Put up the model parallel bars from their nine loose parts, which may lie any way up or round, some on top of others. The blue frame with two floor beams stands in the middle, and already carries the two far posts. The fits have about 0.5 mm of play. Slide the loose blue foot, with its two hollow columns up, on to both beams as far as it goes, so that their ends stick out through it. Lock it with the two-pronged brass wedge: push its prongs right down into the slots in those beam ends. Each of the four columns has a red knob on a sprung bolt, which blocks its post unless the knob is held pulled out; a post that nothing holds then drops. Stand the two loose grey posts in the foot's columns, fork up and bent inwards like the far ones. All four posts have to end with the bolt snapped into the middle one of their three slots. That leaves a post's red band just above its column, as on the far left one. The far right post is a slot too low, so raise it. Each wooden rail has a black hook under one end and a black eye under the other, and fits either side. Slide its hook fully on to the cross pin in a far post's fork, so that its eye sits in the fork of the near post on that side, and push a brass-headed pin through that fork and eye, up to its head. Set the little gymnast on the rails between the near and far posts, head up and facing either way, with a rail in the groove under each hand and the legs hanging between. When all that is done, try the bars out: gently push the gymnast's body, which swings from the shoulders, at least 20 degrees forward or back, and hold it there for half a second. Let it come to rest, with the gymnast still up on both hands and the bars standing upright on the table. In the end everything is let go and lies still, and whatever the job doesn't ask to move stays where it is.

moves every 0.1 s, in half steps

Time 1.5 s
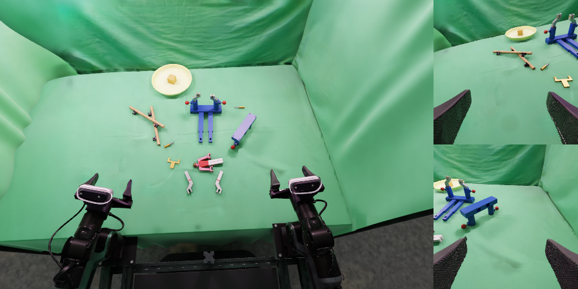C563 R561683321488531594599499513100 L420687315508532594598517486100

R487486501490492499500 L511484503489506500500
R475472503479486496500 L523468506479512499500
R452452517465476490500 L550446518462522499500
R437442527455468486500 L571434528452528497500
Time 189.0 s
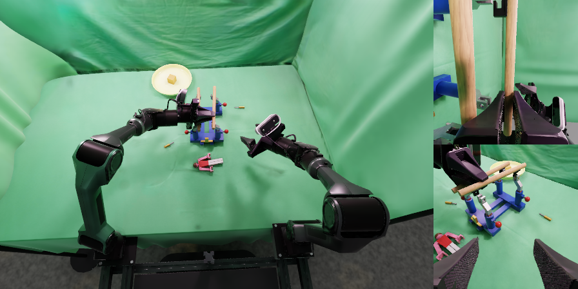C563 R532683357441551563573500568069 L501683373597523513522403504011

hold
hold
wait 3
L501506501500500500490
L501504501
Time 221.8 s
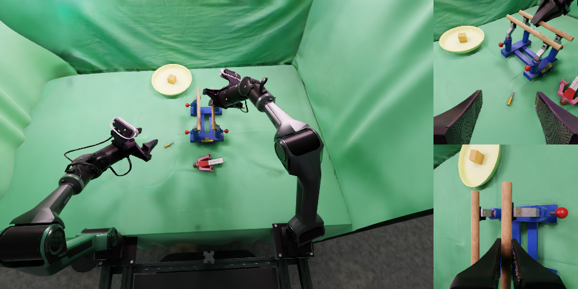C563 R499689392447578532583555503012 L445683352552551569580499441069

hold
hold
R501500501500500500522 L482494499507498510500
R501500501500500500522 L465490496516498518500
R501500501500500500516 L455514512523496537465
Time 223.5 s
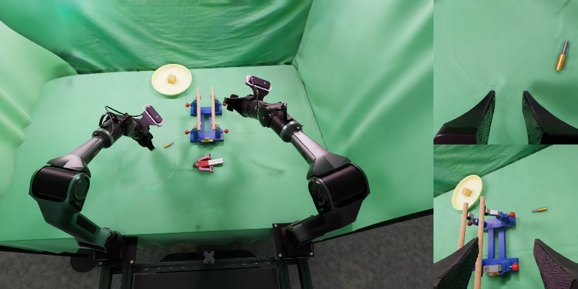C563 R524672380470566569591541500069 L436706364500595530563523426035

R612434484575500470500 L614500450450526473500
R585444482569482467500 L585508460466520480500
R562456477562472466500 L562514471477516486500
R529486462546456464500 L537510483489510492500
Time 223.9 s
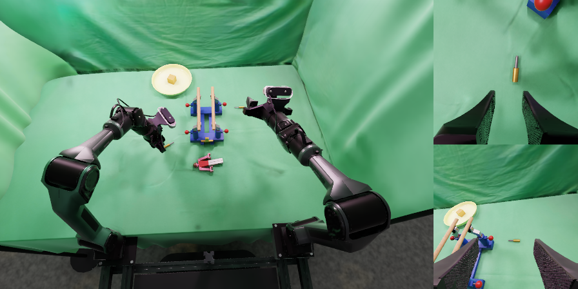C563 R539664378474541588596520519069 L448709359512599511557502418035

R507510445532446464500 L523502489494506494500
R481548420511436466500 L516496493497504497500
R468576398497434469500 L511494494
R463586401486442477500 L511494494
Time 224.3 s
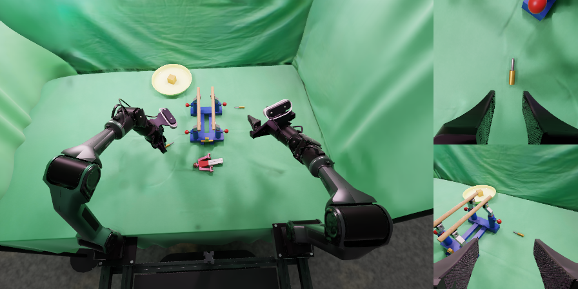C563 R538671366452541578585500552069 L449709359513599510556501417035

R464584414483452483500 L511496494
R469564446486468489500 L508496494
R473554470489480494500 L506498497
R486536486491492497500
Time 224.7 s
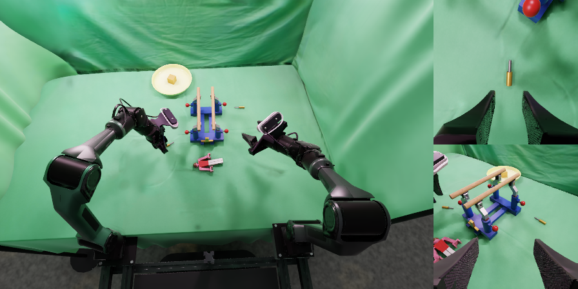C563 R533680358442549565574499567069 L450709359514599510556500417035

R490522490494496497500
R496512493
R499512493
R500510494
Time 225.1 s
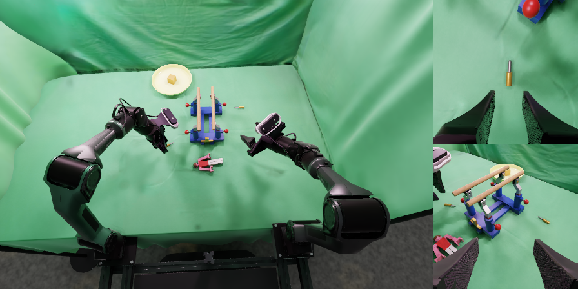C563 R532681357441549564573499568069 L450709359514599510556500417035

R500510494
R500510494
R501510496
R501506499
R503504500
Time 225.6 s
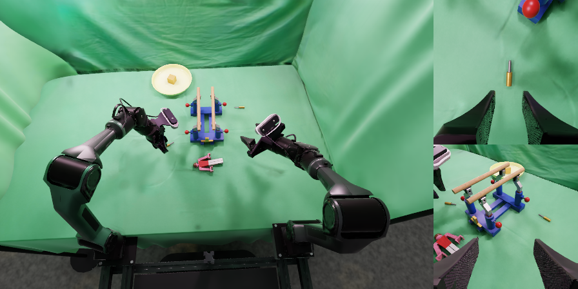C563 R532682357441550564573499568069 L451709359514599510556500417035

hold
hold
L503518503
L506534503499498499500
L506542503
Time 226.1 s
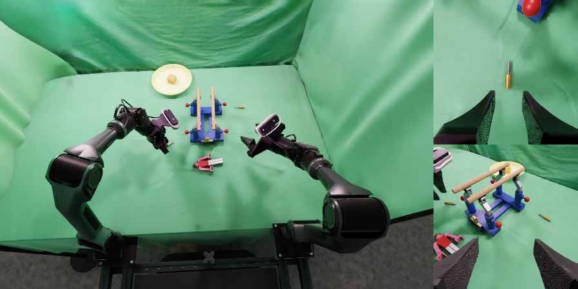C563 R532682357441550564573499568069 L451710359514599509555499417035

L503532503
L503526503
L503524503
L501526501
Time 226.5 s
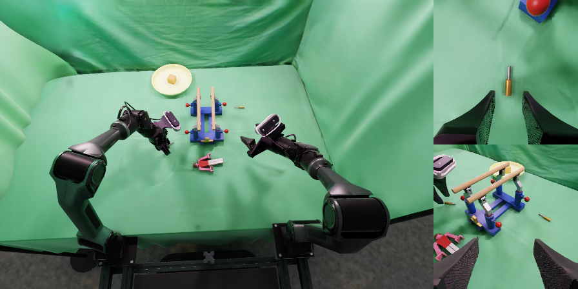C563 R532682357441550564573499568069 L452715359515599508556499417035

L501526501
L500520500
L501518501
L500520500
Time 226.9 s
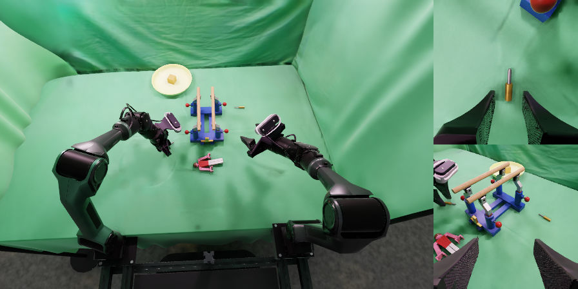C563 R532682357441550564573499568069 L452718360515599508556499417035

L500520500
L499516499
L499510499
L499506499
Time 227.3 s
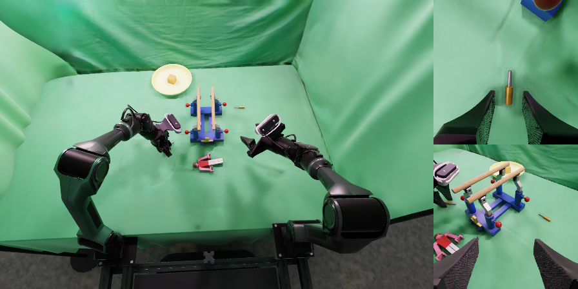C563 R532682357441550564573499568069 L452720360515599508556499417035

L499506499
L499506499
L500504497
L500504497
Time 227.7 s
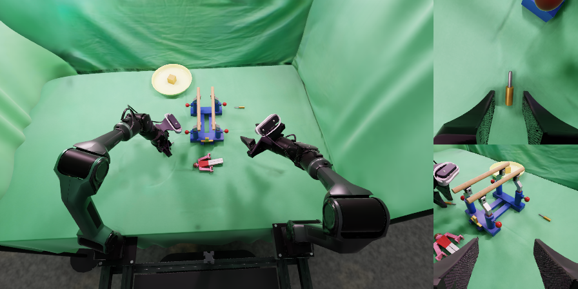C563 R532682357441550564573499568069 L452720360515599509556499417035

L499504496
L499504496
L500504497
L500504497
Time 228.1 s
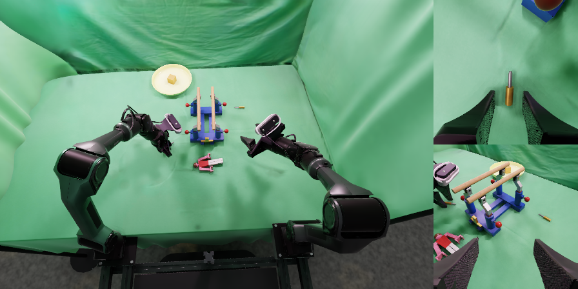C563 R532682357441550564573499568069 L452720360515598509556500417035

L500502497
L500502497
L500502497500500500465
L500502497500500500465
L499502496499500501480
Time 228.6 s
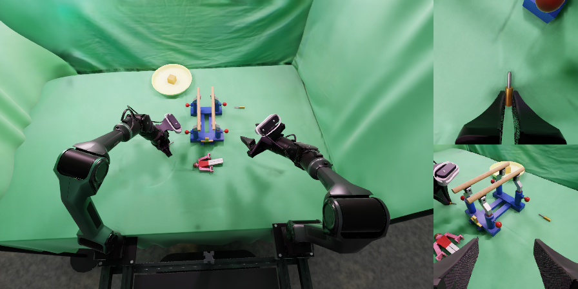C563 R532682357441550564573499568069 L452720360515598510556500417009

L499502496497500500492
L499502496497502500492
L499502496499502501492
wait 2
L500476497
L501452499500498500492
L500454500
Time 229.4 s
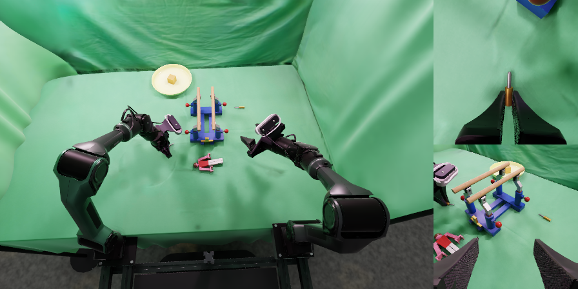C563 R532682357441550564573499568069 L452719358514599506556497417009

L500458511
L502464521510500499492
L502468524511500500492
L502468524513500499492
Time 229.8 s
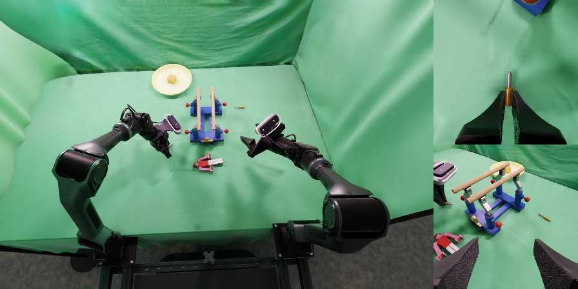C563 R532682357441550564573499568069 L452718357514599505556496417009

L502470524513498499492
L500476520510498499492
L499484513
L499492507
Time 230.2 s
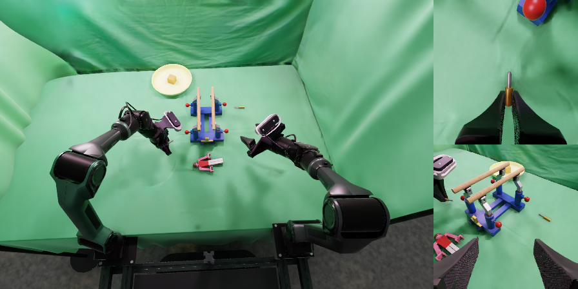C563 R532682357441550564573499568069 L453715359514599509556499417009

hold
hold
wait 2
L509486508510512504492
L518474515521522507492
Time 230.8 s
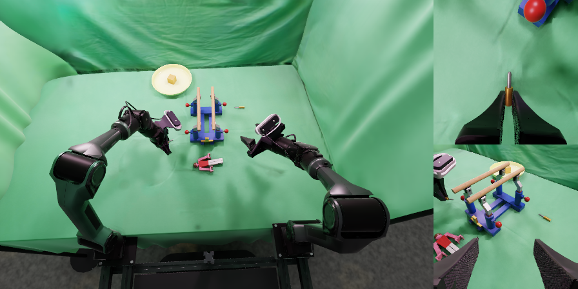C563 R532682357441550564573499568069 L453713360514598511555502416009

L537450528537540511492
L553434538550554515492
L570420541555560518492
L579414539558560518492
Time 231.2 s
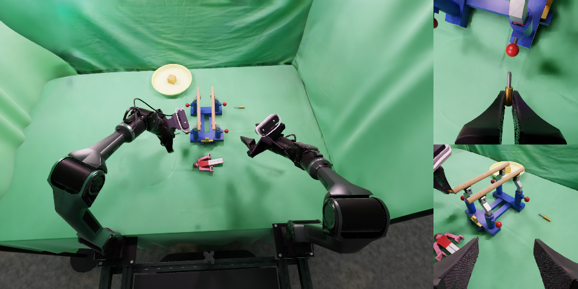C563 R532682357441550564573499568069 L461703365512594531528527408009

L578424532550550515492
L572436524541540512492
L557458514527526507492
L545476508516516504492
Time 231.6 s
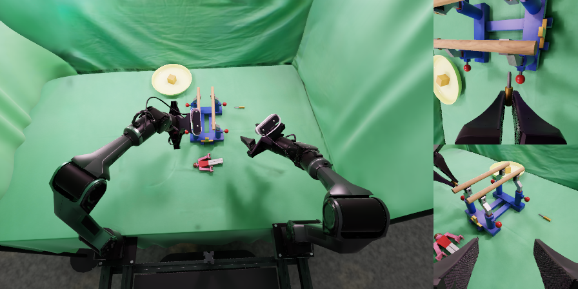C563 R532682357441550564573499568069 L472693368514587547506547412009

L528488505507508501492
L517496506506504500492
L509504503
L507508501
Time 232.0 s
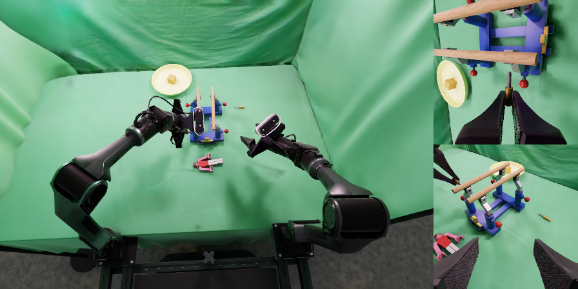C563 R532682357441550564573499568069 L474691369515586549504549413009

L507508501
L507508501
L507508501
L504508501
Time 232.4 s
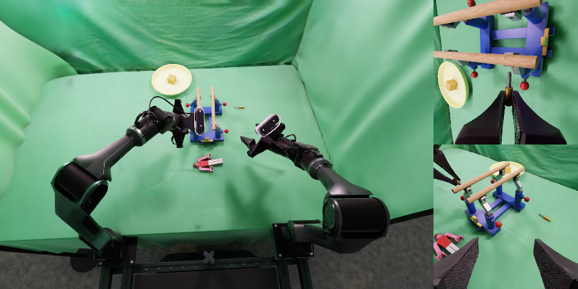C563 R532682357441550564573499568069 L475691369515585550504550413009

L501508499
L499504499
hold
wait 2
R475486506506498508500 L477492514507488496492
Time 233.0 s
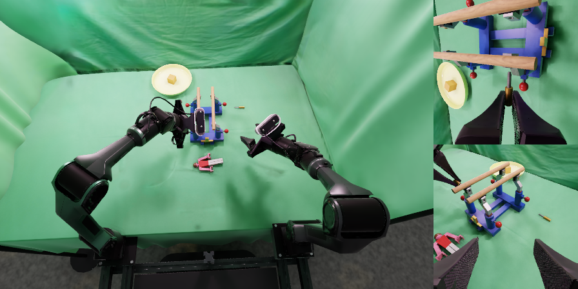C563 R532682357441550564573499568069 L475692369515585550504550413009

R451472513510494515500 L456482530514476491492
R417446525519494530460 L423464550527462481492
R394424533524494541460 L394446564537450471492
R387410538529500545460 L382434560544448459492
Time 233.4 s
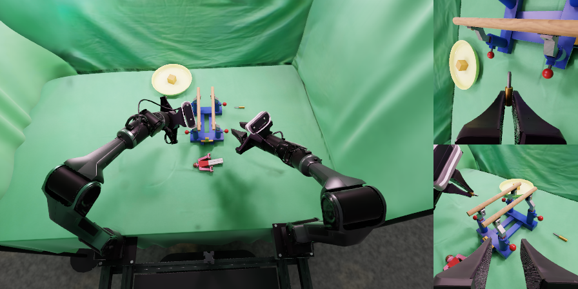C563 R518677359433536564570506571029 L462689376511577563527559424009

R390406537530506546465 L380428550546450450492
R404416535527514541478 L398430523541460442492
R415426532526520537500 L415436501535470433492
R428444527519526530500 L442448482526482439492
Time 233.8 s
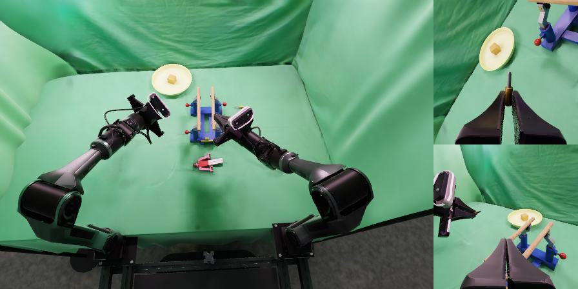C563 R501667363431514571573512568000 L445681380515558580561558447009

R459462521513520518500 L470466470512492450492
R465472519510522515500 L480474452505500446492
R463486512509528511500 L492492419490508436492
R458498506506534508500 L499506393480510427492
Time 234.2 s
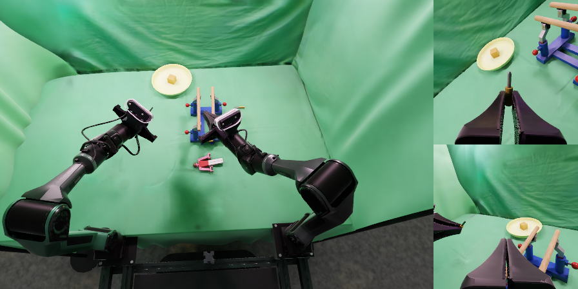C563 R492666364440508579579516559000 L442680370531550581577536448009

R469520497499540499500 L511514392471512435492
R477536492493542493500 L516516404471510446492
R487558476487544482500 L512510431477506463492
R493574465481542476500 L508506449483504475491
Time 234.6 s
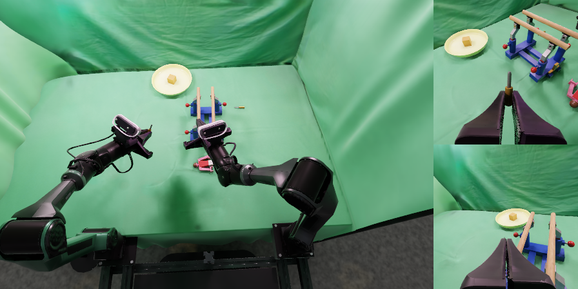C563 R487675361459517589591513540000 L445683355550551570580504440009

R500576463480538472500 L501498473491502486491
R504572465480532472500 L497494489497500494491
R507550487486522477500 L496492499
R510532507491516483500 L493492501
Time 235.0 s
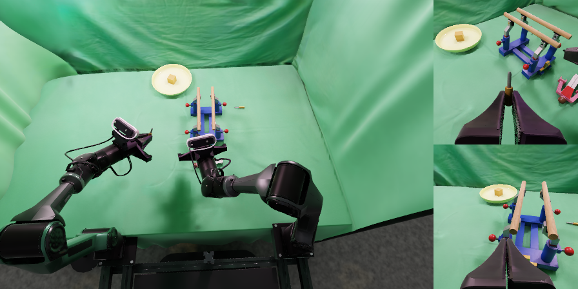C563 R487688355476533591597502525000 L445684352553552567579498439009

R507510516497510492500 L494492503
R503500511500506497500 L494492503
R503494508 L496492501
R503492508 L496494501
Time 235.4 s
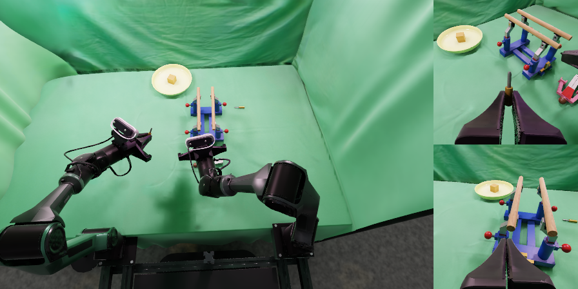C563 R487689355479535591597500522000 L445683352553551568580499439009

R503492508 L497498503
R503492508
R503494506
R501494504
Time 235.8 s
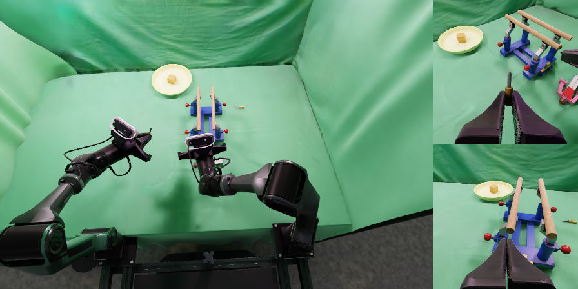C563 R487689356480534592598500522000 L445683352553551568580499440009

R501496504
R501496501
hold
hold
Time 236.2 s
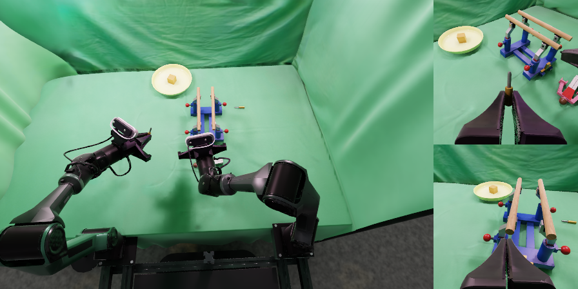C563 R487689356480534592598500521000 L445683352552551568580499440009

hold
R500500506
R499500510
R499500516
R496502516
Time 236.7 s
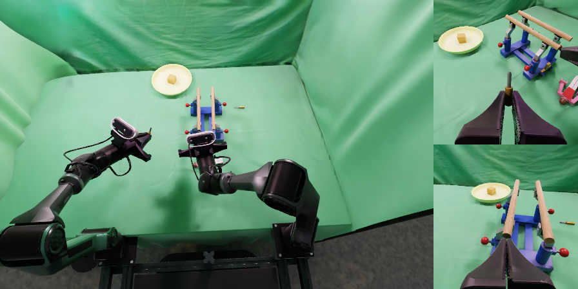C563 R488688358481534592598500520000 L445683352552550569580499440009

R494502511
R493504507
R492506506
R492506506
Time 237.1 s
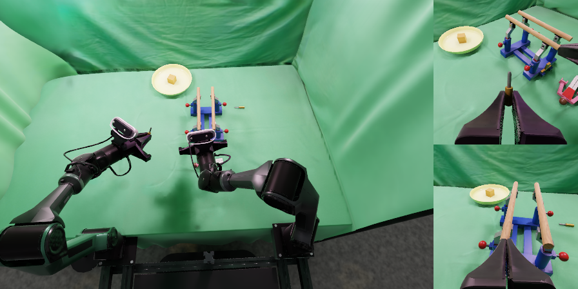C563 R488688360482533593598500519000 L445683352552551569580499440009

R492506503
R492506500
R492506500
R493506499
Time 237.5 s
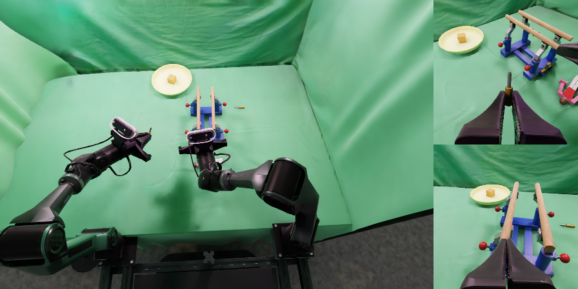C563 R488688360481533593598500520000 L445683352552551569580499440009

R494508500
R496508499
R499508499
R499508499
R499506499
R499506499
R499506499
R499506499
R500506500
R500504500
hold
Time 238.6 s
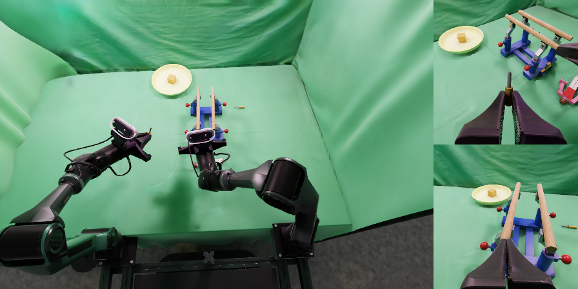C563 R487688360480533592598500521000 L445683352552551569580499440009

R501500484
R501498467
R504474479507496507500
R510444496516492515500
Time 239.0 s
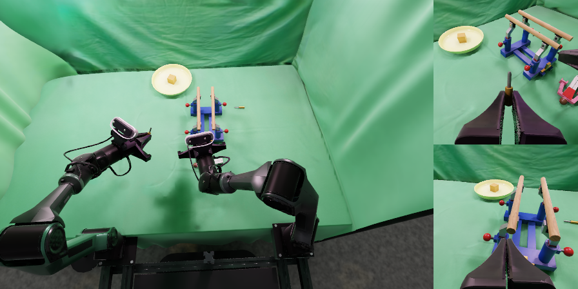C563 R487690358479535591597499523000 L445683352552551569580499440009

R517400528528484528540 L493490524510496510491
R522368552536476535540 L486484551520494522491
R527366552536470535540 L479472589531490545491
R527376541533466529538 L475464613539486561491
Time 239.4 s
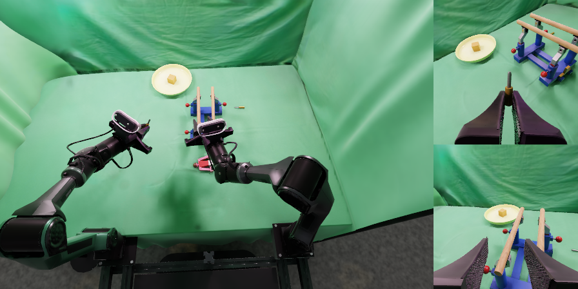C563 R491675366462517591592511537053 L442680363541549577581519444009

R530398521527462521524 L482474612530488572491
R534414508521462515509 L489486599520488576491
R540436494514462506500 L512508571500498574491
R544452484510464501500 L530526549488508572491
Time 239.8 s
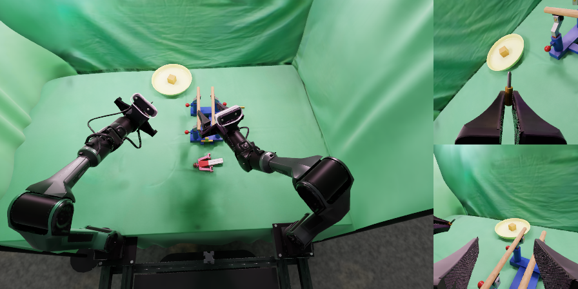C563 R497666370444509582583512555069 L441678379516553583567556451009

R551474474504468493500 L552536521476518564492
R532480476504478496500 L552534501476522544492
R537490471500480492500 L573542485468530541492
R554504469494482486500 L599544465463542540492
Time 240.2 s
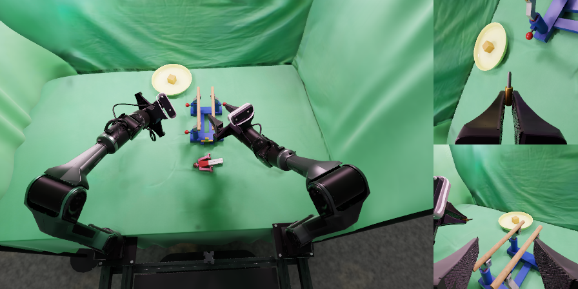C563 R506668368435516574576508564069 L451685380509569572541563434009

R573520463487482479500 L620548450459554541492
R585540454483484472500 L614540444463552529492
R594552450479488468500 L599530446470546519492
R585548451480494472500 L572516461482532510492
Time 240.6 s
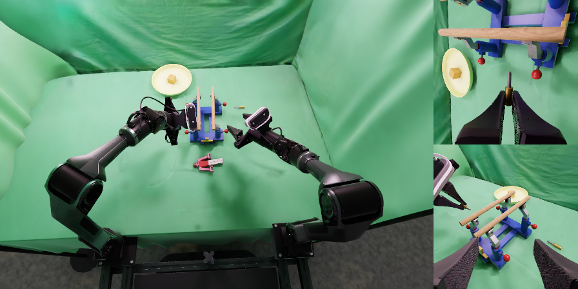C563 R522677362436538567573503568069 L469692372514584553511552415009

R572540456483498475500 L555508473490522507492
R548522466489498483500 L531502486496510504492
R534510474493498490500 L516498493
R513496482 L506496497
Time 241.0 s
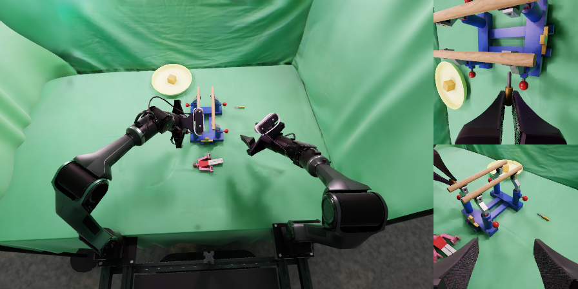C563 R533684358443552564574499567069 L474693370516586549504549413009

R498488484 L503496500
R489484489504496504500 L503496500
R487482490506496506500 L503496500
R487480490506496506500 L501498499
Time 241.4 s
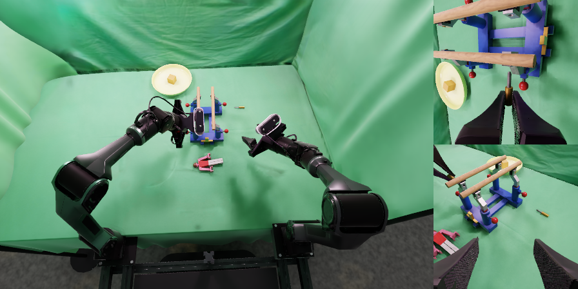C563 R534685358443553563574499567069 L474692370516586549504549413009

R486480492506496506500
R487482493506496506500
R489486494503498506500
R490492496
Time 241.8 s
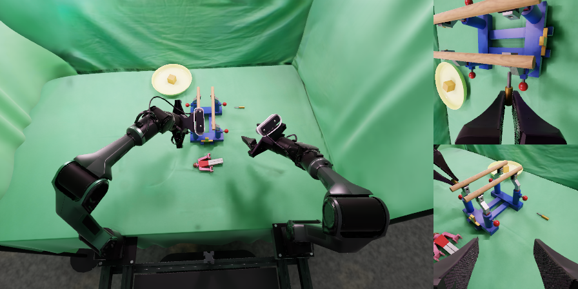C563 R533683357442550564574499567069 L474692369516586549504549413009

R493496499
R496498499
hold
hold
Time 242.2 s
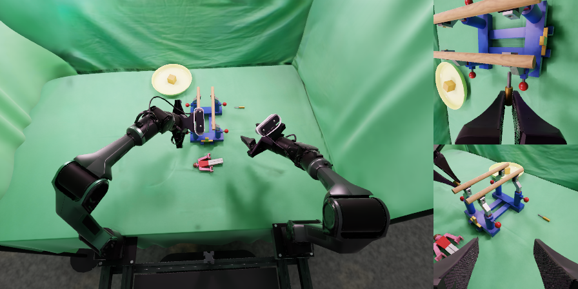C563 R532682357442550564574499568069 L474692369516586549504549413009

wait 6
L504496501
L509494503
L507494501
L504494504
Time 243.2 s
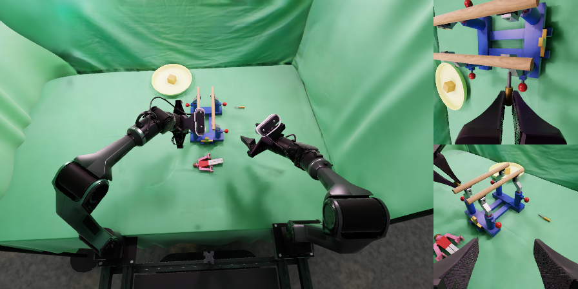C563 R532682357441550564574500568069 L475692369516586549504549413009

L501496504
L501496504
hold
hold
hold
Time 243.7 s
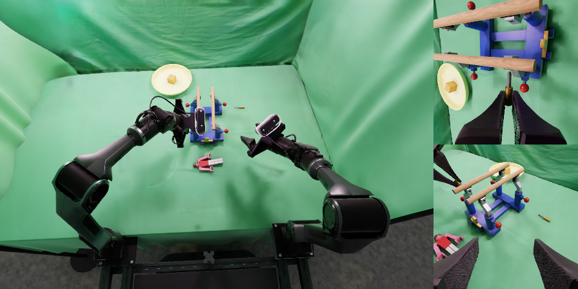C563 R532682357441550564574500568069 L475691370516585549504549413009

hold
L499504499
L499506499
L500504500
L500504500
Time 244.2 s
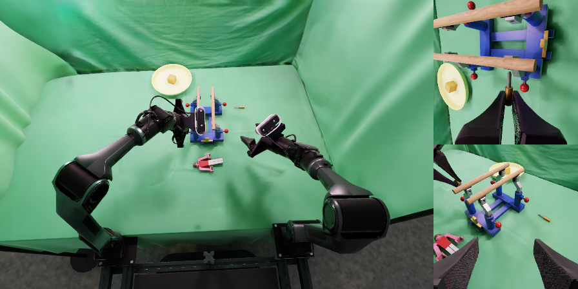C563 R532682357441550564574500568069 L475691370516586549504549413009

hold
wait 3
L503500500
L507500501503500500491
L510500501
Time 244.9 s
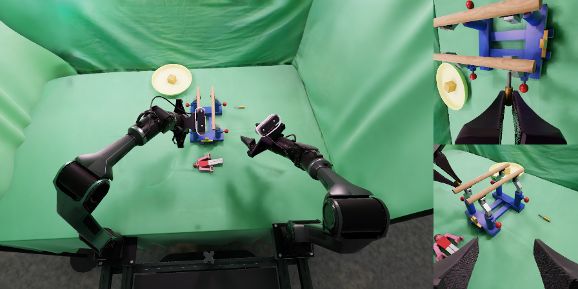C563 R532682357441550564574500568069 L476692369515586549504549413009

L511500500501502501491
L509498503
L506498503
hold
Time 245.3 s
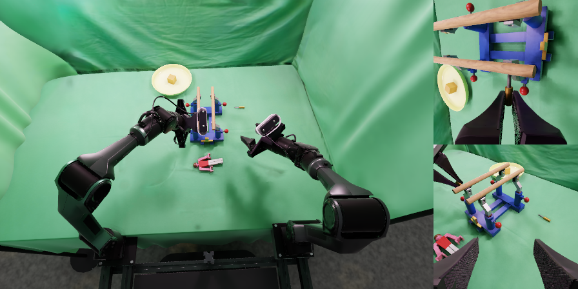C563 R532682357441550564574500568069 L477692370515586549503549413009

hold
hold
L507498499
L513498499
L510500499
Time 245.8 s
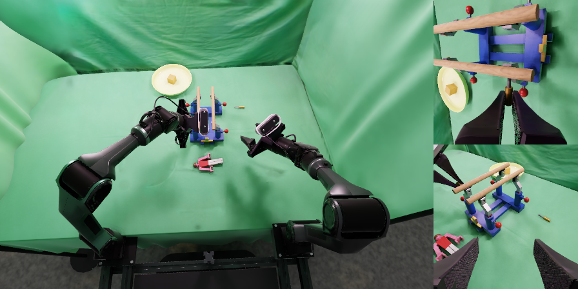C563 R532682357441550564574500568069 L478692370515586549503550413009

L506500500
hold
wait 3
L506500500
L511500500
